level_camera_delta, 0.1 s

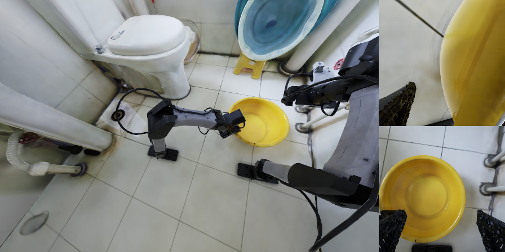R 389 404 284, 9 89 45, 98 0 -19, 94. L 184 643 257, 46 88 12, 85 -48 21, 61. Camera 709, -11 89 43, 99 12 0

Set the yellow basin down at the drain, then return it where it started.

R500500500 L493464507501496495533
